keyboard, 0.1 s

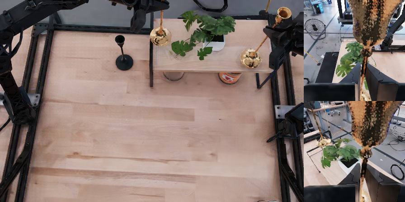R 309 663 430, -64 40 65, 71 -1 71, 5. L 33 633 487, 91 41 0, 0 1 -100, 5. Camera 999, 0 94 33, 100 0 0

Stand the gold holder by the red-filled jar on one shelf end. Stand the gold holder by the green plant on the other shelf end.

R> d6 r1 w14 e2 x5 L> d11 f5 w9 q1 x5
